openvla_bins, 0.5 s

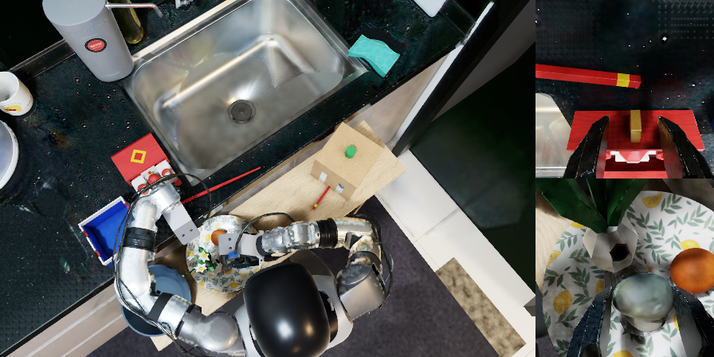R -94 188 1123, -74 27 61, -11 -95 29, 46. L -244 44 1080, -21 2 98, -82 54 -18, 37. Camera 1070, 0 -30 -95

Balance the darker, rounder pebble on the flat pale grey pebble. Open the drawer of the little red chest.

128 126 123 129 127 128 1 128 128 128 128 128 128 123
